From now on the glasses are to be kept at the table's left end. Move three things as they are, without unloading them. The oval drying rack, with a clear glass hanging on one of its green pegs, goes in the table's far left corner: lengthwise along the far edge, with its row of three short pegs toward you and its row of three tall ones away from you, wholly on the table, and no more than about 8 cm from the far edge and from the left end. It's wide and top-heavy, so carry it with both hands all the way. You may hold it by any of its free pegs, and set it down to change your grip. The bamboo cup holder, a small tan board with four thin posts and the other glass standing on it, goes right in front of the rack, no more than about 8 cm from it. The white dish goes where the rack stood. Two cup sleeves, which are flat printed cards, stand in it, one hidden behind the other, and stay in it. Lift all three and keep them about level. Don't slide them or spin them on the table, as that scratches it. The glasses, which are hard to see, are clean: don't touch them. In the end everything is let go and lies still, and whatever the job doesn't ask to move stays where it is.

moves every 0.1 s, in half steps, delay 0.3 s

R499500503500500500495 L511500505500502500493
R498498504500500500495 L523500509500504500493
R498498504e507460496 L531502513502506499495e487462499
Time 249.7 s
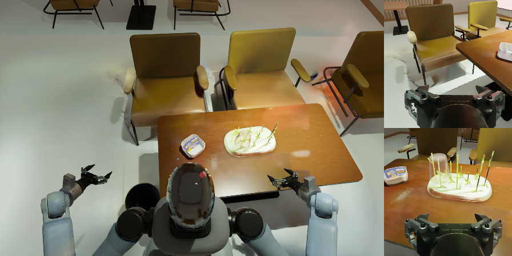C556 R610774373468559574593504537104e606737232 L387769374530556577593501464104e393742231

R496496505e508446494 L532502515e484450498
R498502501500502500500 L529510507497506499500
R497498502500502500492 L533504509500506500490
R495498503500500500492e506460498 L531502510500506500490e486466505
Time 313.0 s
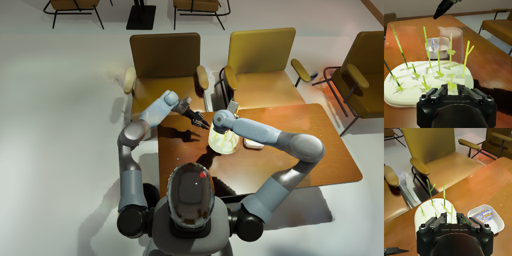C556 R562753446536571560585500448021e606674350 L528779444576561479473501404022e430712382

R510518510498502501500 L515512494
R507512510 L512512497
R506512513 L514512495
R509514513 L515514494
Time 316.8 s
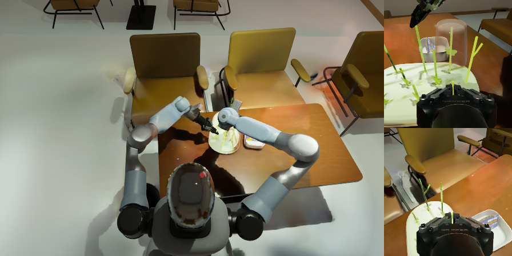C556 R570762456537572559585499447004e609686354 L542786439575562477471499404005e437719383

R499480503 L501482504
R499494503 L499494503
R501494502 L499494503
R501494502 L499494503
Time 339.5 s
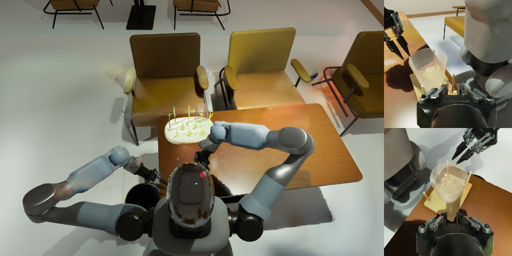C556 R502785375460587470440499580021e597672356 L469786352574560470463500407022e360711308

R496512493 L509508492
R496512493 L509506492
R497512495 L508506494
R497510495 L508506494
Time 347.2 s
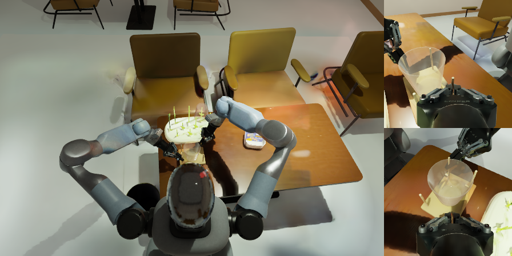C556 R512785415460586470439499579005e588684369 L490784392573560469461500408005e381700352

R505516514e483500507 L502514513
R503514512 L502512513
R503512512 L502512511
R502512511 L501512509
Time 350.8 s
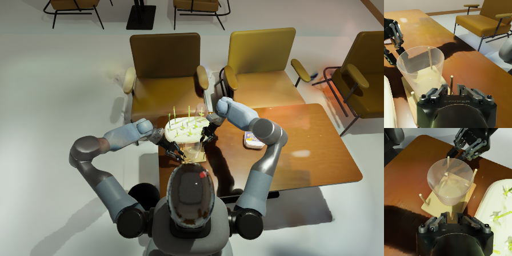C556 R514794422459586470440499580021e581687373 L491793398574560469461500408022e386704358

R541404540 L422434541
R540410541 L425436543
R535420537 L436444538
R520456523 L464468522
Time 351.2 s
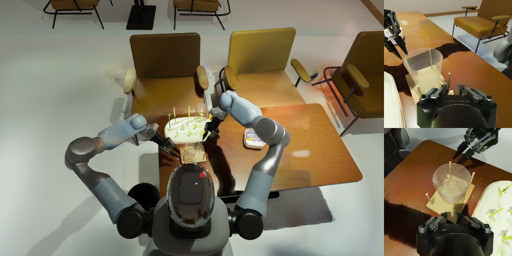C556 R519782424460586469439501579021e582685372 L481785401573560468460500408022e384702355

R506484513e492490498 L489488512
Re493494500
hold
hold
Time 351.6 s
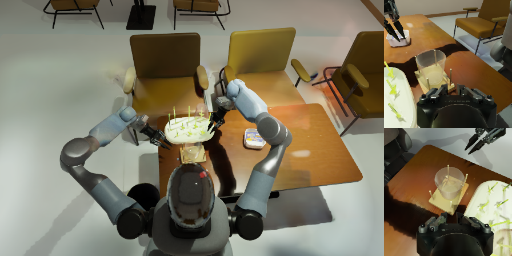C556 R524770430459586470440499580021e583682370 L471776407574560470461501408022e381700352

hold
hold
hold
hold
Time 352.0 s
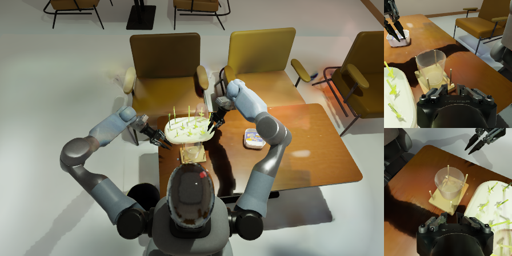C556 R524770430459586470440499580021e582681370 L471776407574560470461501408022e381700352

hold
hold
hold
hold
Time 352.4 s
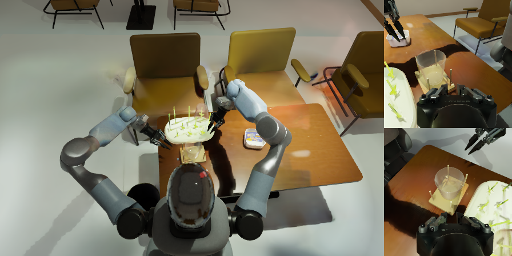C556 R524770430459586470440499580021e582681370 L471776407574560469461501408022e382700352

hold
hold
hold
hold
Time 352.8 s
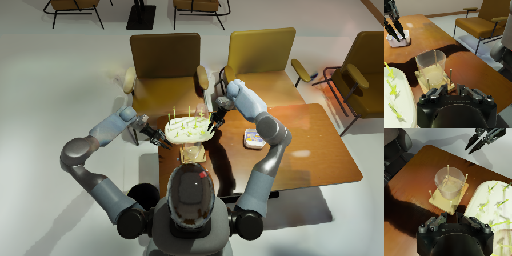C556 R524770430459586470440499580021e582681370 L471776407574560469461501408022e382700352

done
